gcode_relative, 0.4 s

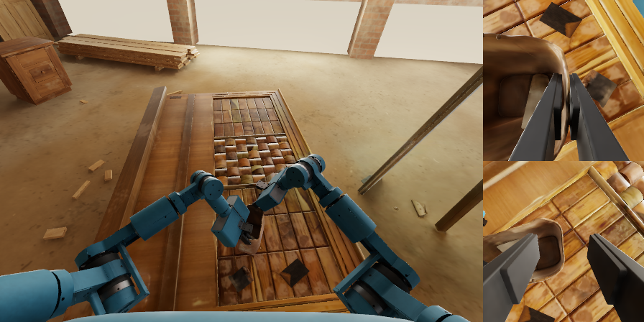R 587 -66 210, 26 43 -86, 85 -52 0, 43. L 463 -22 144, -15 -47 -87, -93 35 -3, 5. Base. Camera 60 1 891, 74 0 -68, 0 -100 1

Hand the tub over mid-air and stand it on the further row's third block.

T1 G91 G1 X0.0 Y0.0 Z0.0 A0.0 B0.0 C0.0 S40.8
T2 G91 G1 X0.9 Y-2.0 Z8.4 A0.2 B0.3 C0.5 S0.0
M100 (base) 0.0 0.0 0.1
